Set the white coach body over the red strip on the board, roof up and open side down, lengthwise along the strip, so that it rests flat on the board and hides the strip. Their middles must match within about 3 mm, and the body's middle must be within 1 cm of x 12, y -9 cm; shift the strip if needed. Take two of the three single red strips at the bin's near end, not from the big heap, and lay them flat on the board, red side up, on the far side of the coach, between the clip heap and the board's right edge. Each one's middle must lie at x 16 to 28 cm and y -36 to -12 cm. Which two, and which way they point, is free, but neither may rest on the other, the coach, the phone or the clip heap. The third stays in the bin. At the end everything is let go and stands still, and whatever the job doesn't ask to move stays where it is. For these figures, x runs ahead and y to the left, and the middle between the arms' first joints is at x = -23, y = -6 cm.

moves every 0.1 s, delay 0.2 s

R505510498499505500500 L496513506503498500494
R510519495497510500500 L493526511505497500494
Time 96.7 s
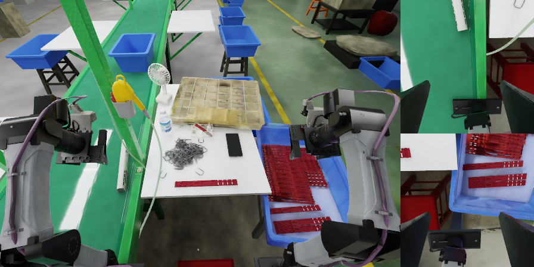C546 R582630346503589545600498498087 L405627344501587549600500498087

R516529492496516501500 L491532512506496500491
R521531489497520500500 L491530509507495500494
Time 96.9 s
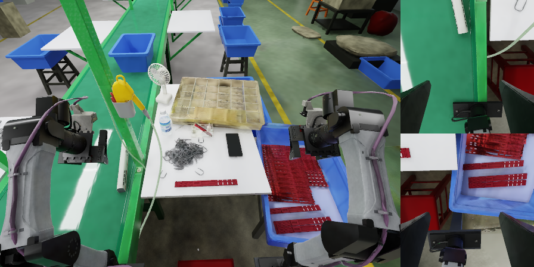C546 R582633346503590544600498497087 L404630346501586550600500498083

R518523489498518499500 L493519505506495500500
R518523488498518499500 L493519506506495499494
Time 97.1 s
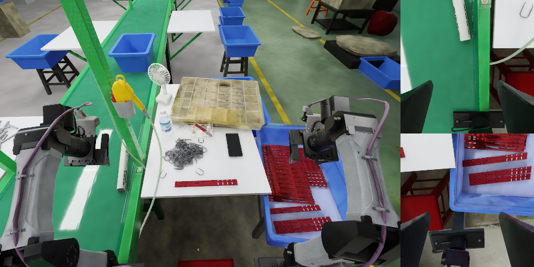C546 R586641345506592540599499487087 L402638350499584554600501500076

R520526489498520500500 L492521511507495500494
R518523489498518500500 L493519508505495499500
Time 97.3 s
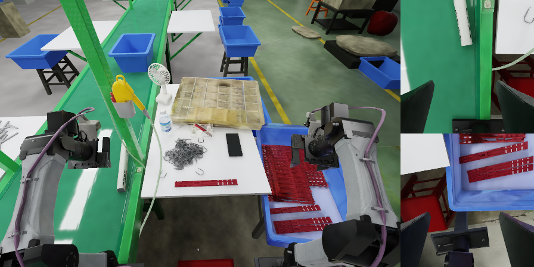C546 R587644344508592537598499481087 L402641351499583555600501501075

R518525489498519500495 L494521508505495499495
R519527490498520500495 L493522513507495500495
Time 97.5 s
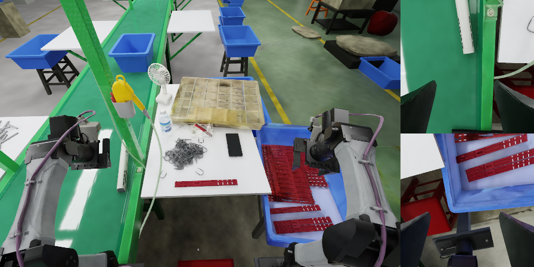C546 R590649343511593534596499472087 L401646353497582558600501503071

R517523490498518500500 L494518509505495500500
R518525490498519500500 L494520509504495499495
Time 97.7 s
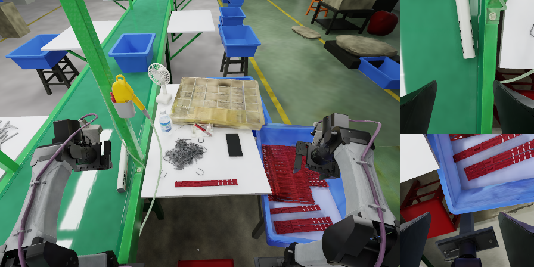C546 R593654342513594532593499464084 L400650356497580560600501504068

R520528491498520500500 L493521514506495500495
R517525490497518501500 L494519512505495500500
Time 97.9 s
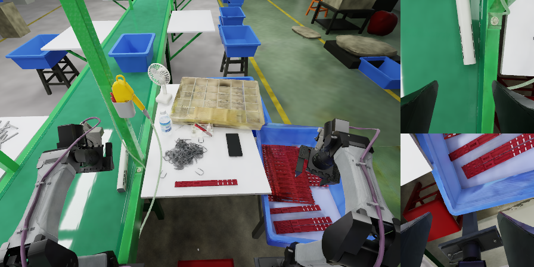C546 R596659340515595528590499456083 L399654358496578562600501506066

R517527490497518501500 L495522512503495499495
R519532491497519502500 L495524516504495500500
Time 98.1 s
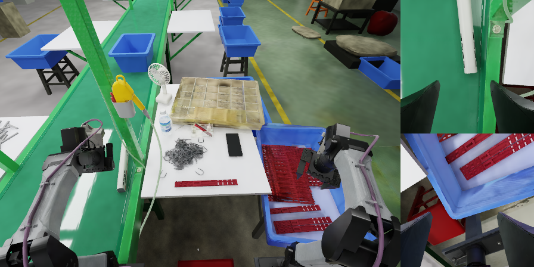C546 R599663339517595526585499447083 L399658360494576565600501507062

R517530490496517502500 L496524514503496499500
R517532490495518502495 L496528513501496499500
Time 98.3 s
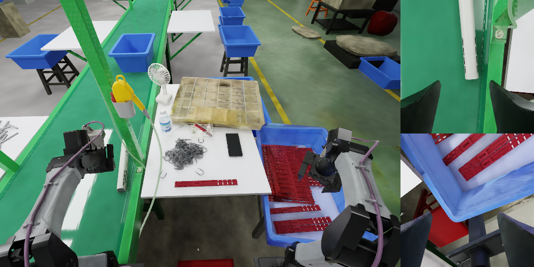C546 R601667338518595524580499440083 L398661363493574567600501509059

R519534491496519502495 L496528517503496499500
R517531491496518502500 L497525515502496499500
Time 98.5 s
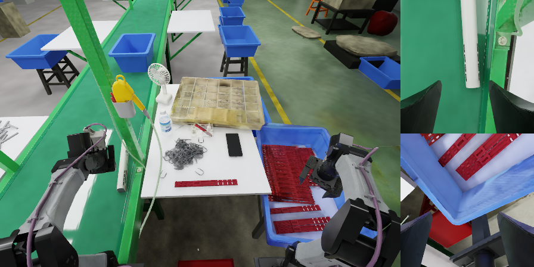C546 R604673336518596520575499434082 L397665365491572569599501511058

R515533489496518503500 L498527513501496499492
R516534491497519502500 L497526515502496500492
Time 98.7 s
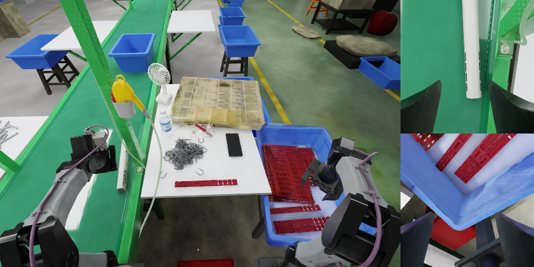C546 R607679335518597515567499426078 L396670369490570570599501513058

R515533490497518502500 L499524514502497500500
R514536489496518503500 L501518507
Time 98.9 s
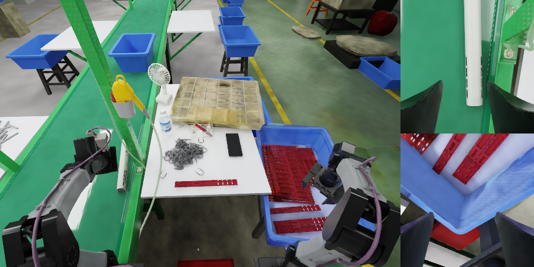C546 R609683335518597514562499422078 L395673371488569571599501515052

R515537490497518503500 L502509503
R514538490497518503500 L502502502
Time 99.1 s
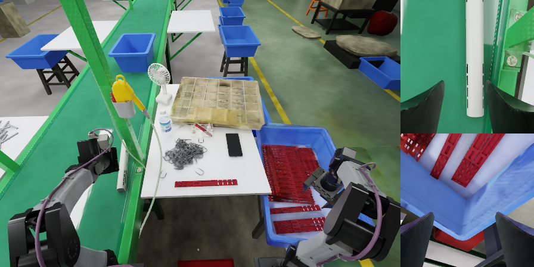C546 R612689333518598511555499416078 L394677373487568572599501516050

R512540490496517504495 L502501502
R511541491497517503495 L502501502
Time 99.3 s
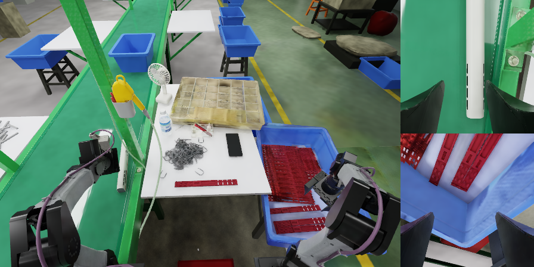C546 R614695333517598509547500412078 L394678373487569571599501517050

R510543491497517503500 L502501501
R505530491497513503500 L501502501
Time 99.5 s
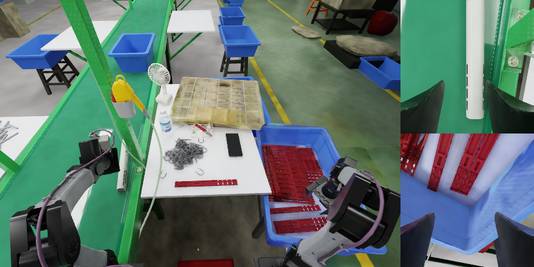C546 R617701332516599506540499408075 L394678373487568572599501517050

R504530492498511503500
R506534495499511502500
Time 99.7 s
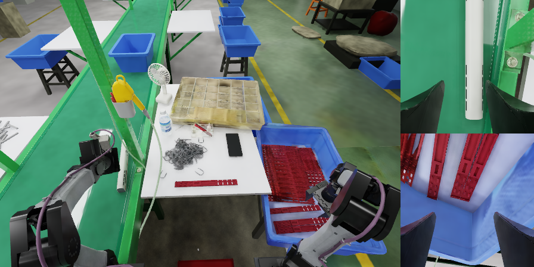C546 R618708331514599504533499406073 L395678373487568572599501517050

R505543493498513503500
R500533492497510504500
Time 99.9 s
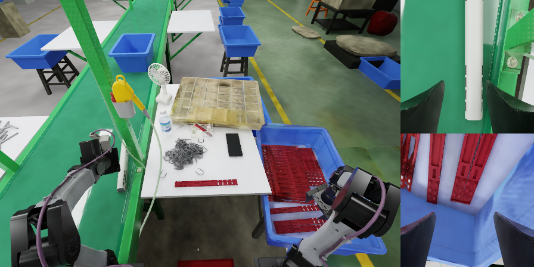C546 R620714331514599503527499404073 L395678374487569572599501517050

R499532493498510503500
R503532497500509502500
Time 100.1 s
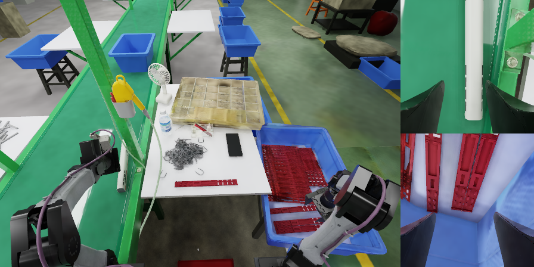C546 R620719330512599501523498403073 L395678374487569572599501517050

R501536495499510503500
R498533493498509504500
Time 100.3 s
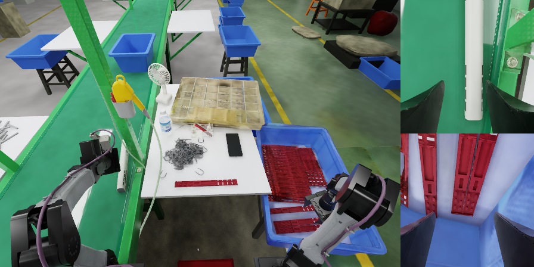C546 R621724330512599501519499402073 L395678374487569572599501517050

R498526495499508503500
R499521497500507502500
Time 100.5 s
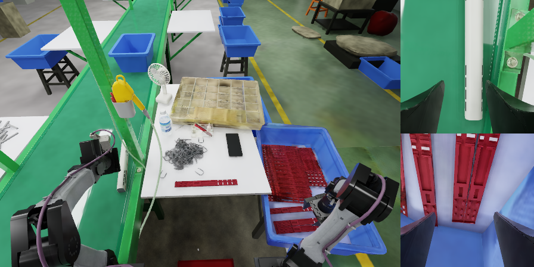C546 R622730329511599500515498401073 L395678374487569572599501517050

R500518498500506501500
R499515497500505502500
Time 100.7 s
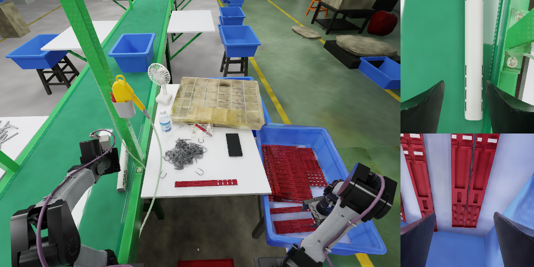C546 R622734329510600499512498401073 L395678374487569572599501517050

R499513497500504502500
R500512498500504501500
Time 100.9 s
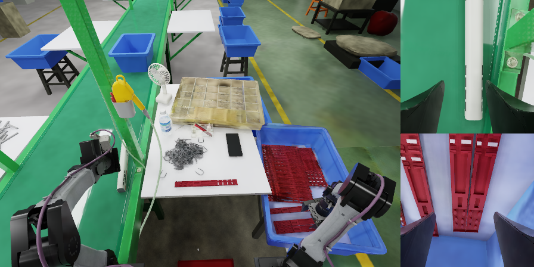C546 R622736329509600499510498401073 L395678374487569572599501517050

R500511499500504501500
R500511499500504501500
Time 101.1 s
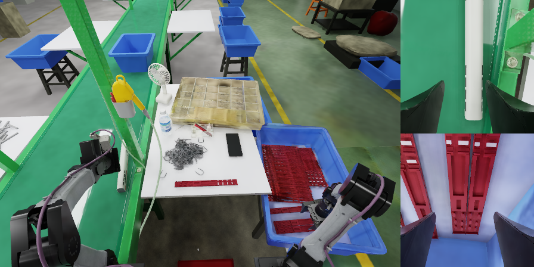C546 R622738328509600498509498400073 L395678374487569572599501517050

R501510499500504501500
R502507500500503501500
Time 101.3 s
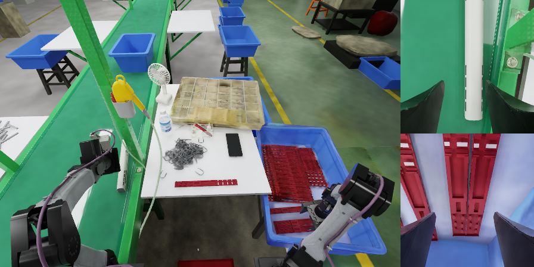C546 R622740328508600498508497400073 L395678374487569572599501517050

R502504501
R504502503
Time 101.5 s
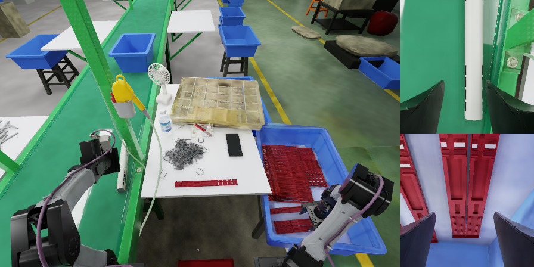C546 R621741327507600497507497400073 L395678374487569572599501517050

R504502503
R504501503
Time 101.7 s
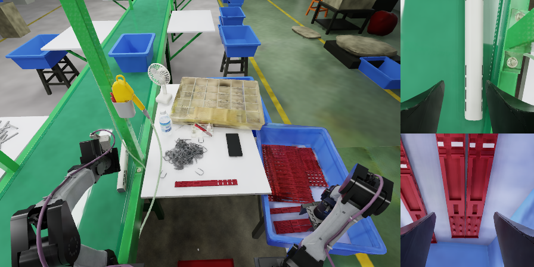C546 R621741327507600497506496400073 L395678374487569572599501517050

R504501503
R504501503
R504501503
R502500502
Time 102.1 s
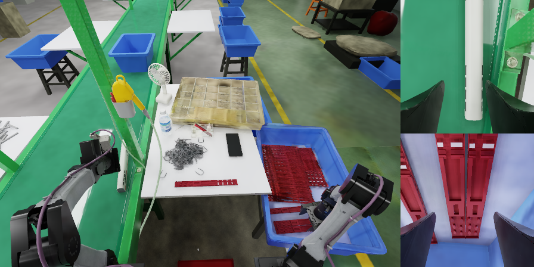C546 R621742327507600497505497400073 L395678374487569572599501517050

R501500502
hold
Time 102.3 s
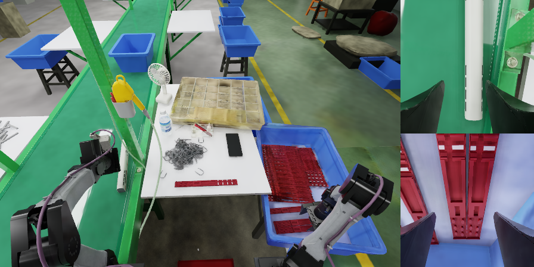C546 R622742328507600497505497400073 L395678374487569572599501517050

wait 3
R501508498 L502512506
R502517495500501499500 L503525512
R500520493 L505537513
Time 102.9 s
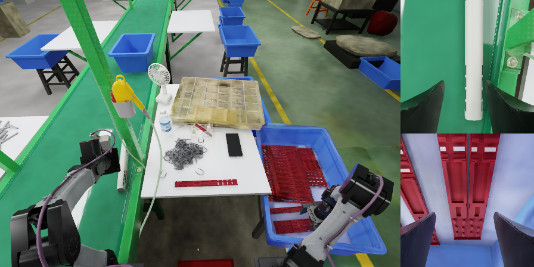C546 R622742328508600498504498400073 L395678375487567573599501517050

R497518492 L504540511496499499500
R496511494 L502526507
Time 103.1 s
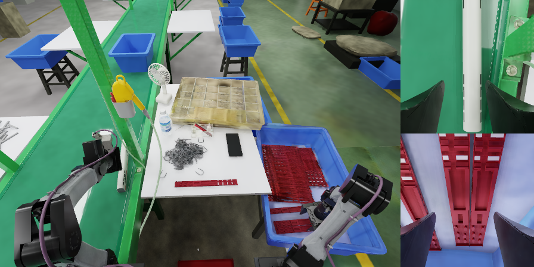C546 R623745328509600499504499400073 L395682378487567574599501516050

R497505495 L500517508
R499501497 L499513511
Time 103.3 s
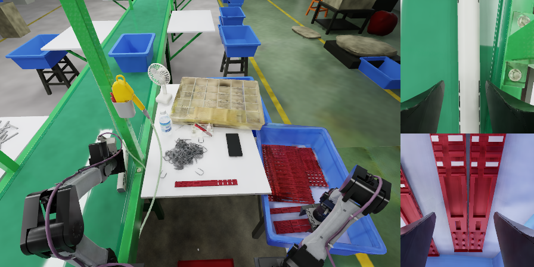C546 R623748328508600499503498400073 L396689379488568572599501516050

R499500497 L499514513
R499500497 L498511514
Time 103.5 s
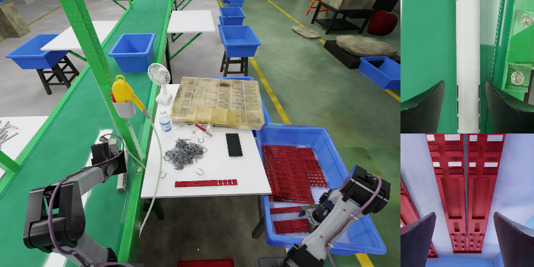C546 R623749327508600498503498400073 L396693381487569571599501516050

R499500497 L497503515
R499500497 L497495515503500500500
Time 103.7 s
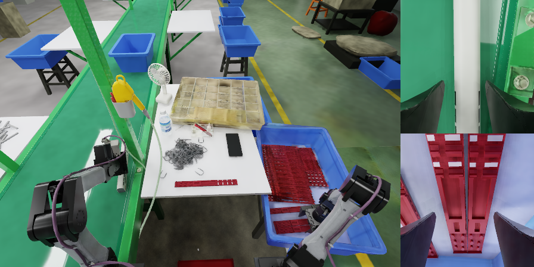C546 R623749327508600498503498400073 L396696381488570570599501516050

R499500497 L497491516504500500500
R499500497 L497491517505500500500
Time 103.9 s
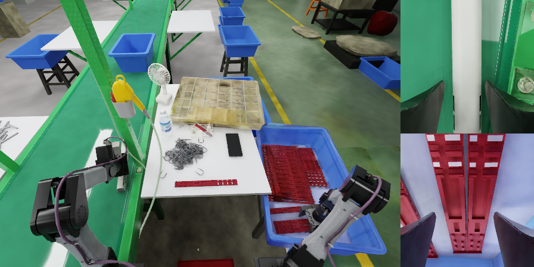C546 R623749327508600498503498400073 L396699382488571569599501516050

R499500497 L497493518504499500500
R499500497 L497495517503499500500
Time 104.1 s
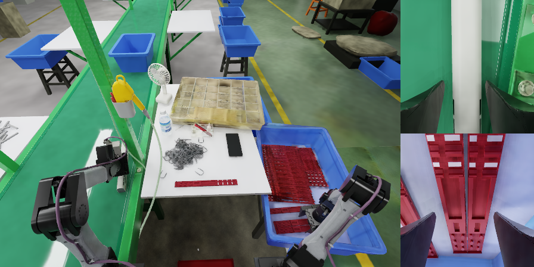C546 R623749327508600498503498400073 L396699383488571569599501516050

R499500498 L497494517503500500500
R499500498 L497492516504500500500
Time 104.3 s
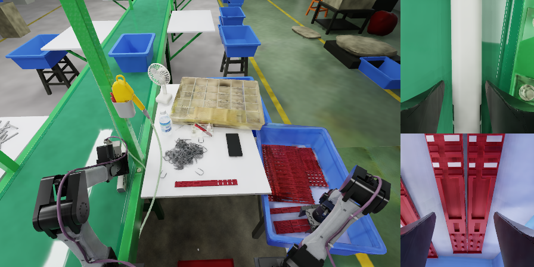C546 R623749327508600498503498400073 L396700384488571569599501516050

R499500498 L498490514504500500500
R499500498 L498489512504500500500
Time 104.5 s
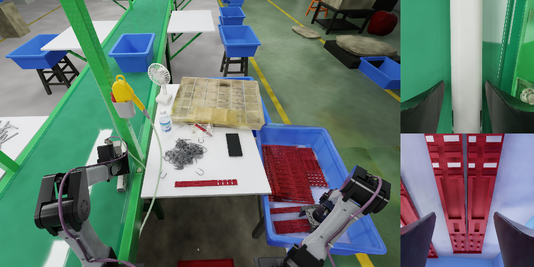C546 R623749327508600498503498400073 L396701385488571569599501516050

R499500498 L498489511503500500500
L498489511503500500500
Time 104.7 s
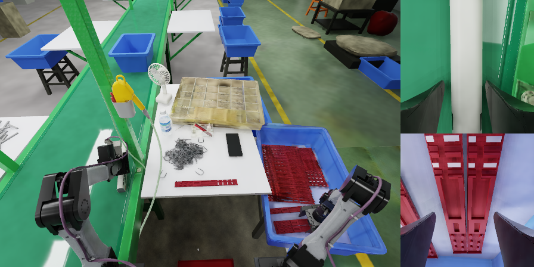C546 R623749327508600498503498400073 L395701385488571569599501516050

L498489511503499500500
L499492507
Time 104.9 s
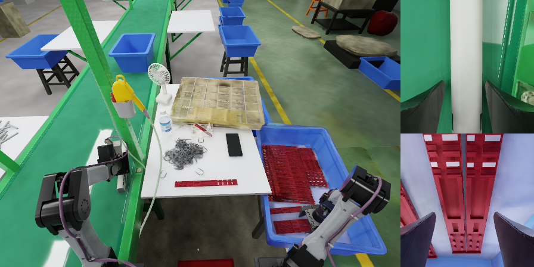C546 R623749327508600498503498400073 L395701386488570570599501516050

L499496503
hold
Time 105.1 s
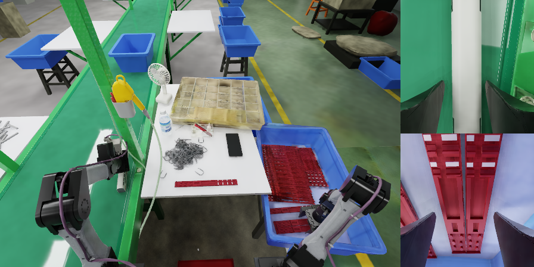C546 R623749327508600498503497400073 L395699388487569571599501516050

hold
hold
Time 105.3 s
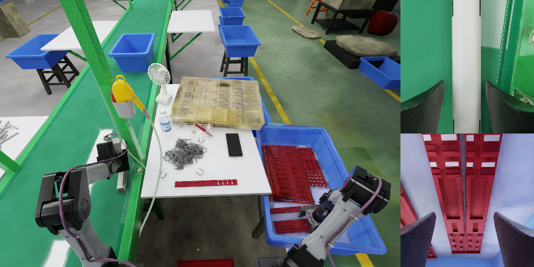C546 R623749327508600498503497400073 L395698388487568572599501517050

hold
hold
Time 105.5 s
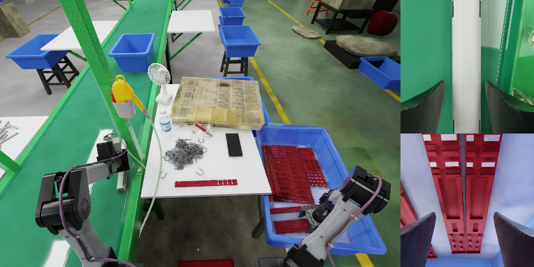C546 R622749327508600498503497400073 L395698388487569572599501517050

hold
R500501500 L500500500500500500460
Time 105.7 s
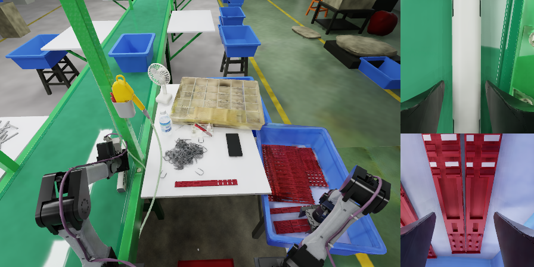C546 R622749327508600498503497400073 L395698388487569572599501517050

R500503500 L500500500500500500460
R500505500 L500500500500500500468
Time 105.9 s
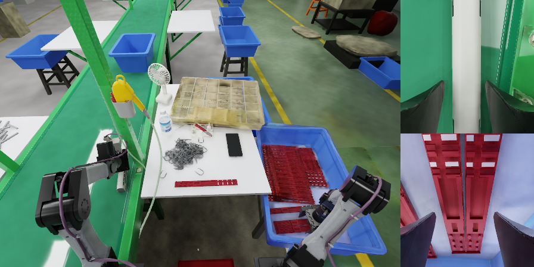C546 R622749327508600498503497400073 L395698388487569572599501517041

R500506500 L500500500500500500469
R500508500 L499489497500500500469
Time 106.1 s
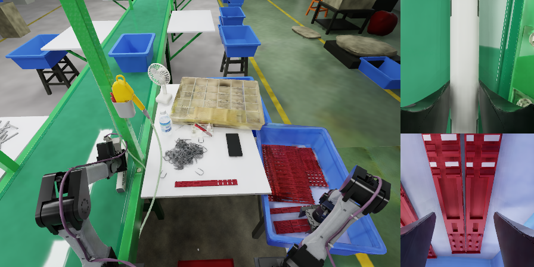C546 R623749327508600498503497400073 L395698388487569571599501517031

R499509500 L497477494500500500469
R500510500 L494467488501501500490
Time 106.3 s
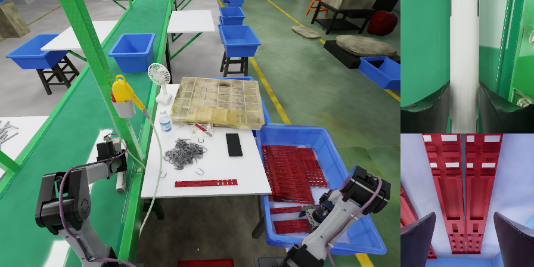C546 R622749327508600498503497400073 L395698388487569571599501517031

R500510500 L492459486503503501490
R501508501 L485455483506506501490
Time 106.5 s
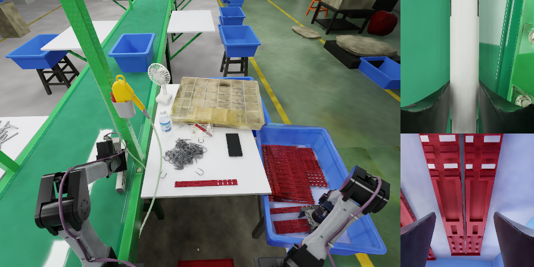C546 R622750326508600498503497400073 L395697386488571569599501517031

R501505501 L481456478507509501490
R501505501 L483463477506510501490
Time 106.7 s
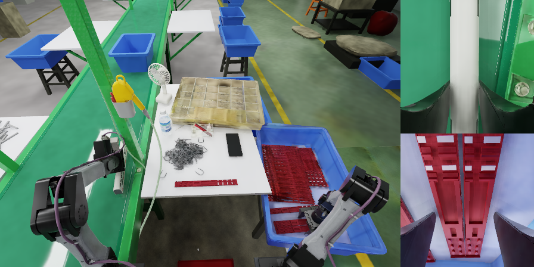C546 R622751326508600497503497400073 L393692383488572568599500517031

R501505501501500500460 L486471472504513501490
R501505501501500500460 L488479466502515501490
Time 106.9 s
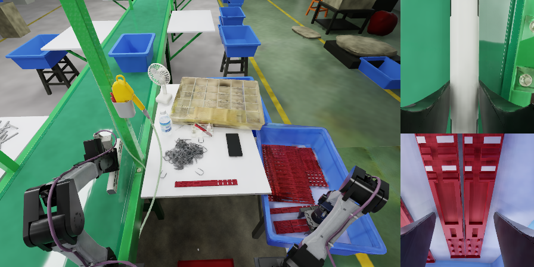C546 R622751326508600497503497400073 L390686380489570570599500515031

R501505500500500501460 L488482465502516501490
R500505500500500501460 L489480465503517501490
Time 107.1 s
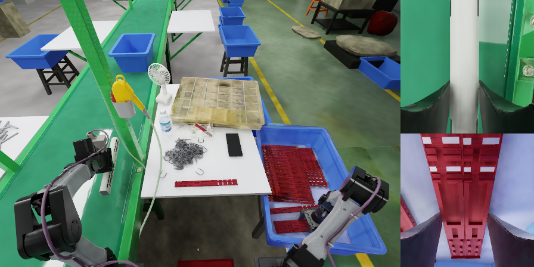C546 R622751327508600498504498400056 L387682376492570571599500512031

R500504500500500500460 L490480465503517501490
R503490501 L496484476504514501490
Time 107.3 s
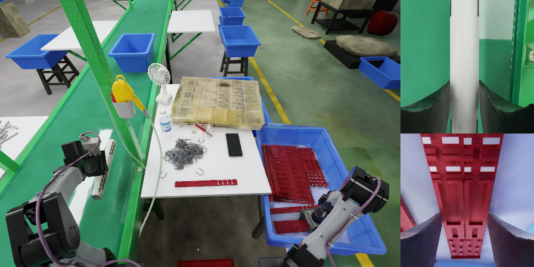C546 R622751327508600498503498400056 L383679371496571570600499507031

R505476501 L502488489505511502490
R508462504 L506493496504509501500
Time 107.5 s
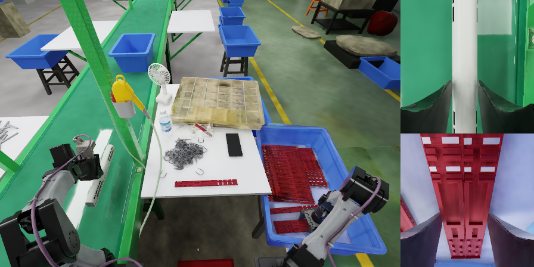C546 R622751327508600498504498400056 L380677365500571570600499502015

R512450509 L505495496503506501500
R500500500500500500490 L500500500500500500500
